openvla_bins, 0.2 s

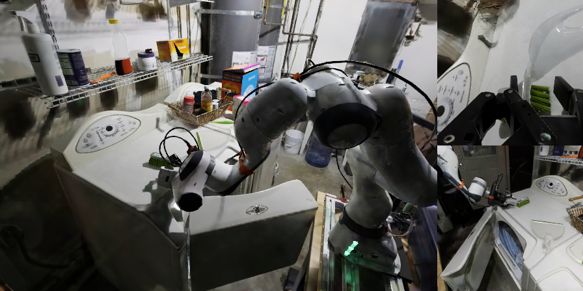R -171 71 933, -26 -27 93, 47 80 36, 47. Camera 601, 6 -85 -52

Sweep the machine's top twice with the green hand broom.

128 128 127 128 128 128 134
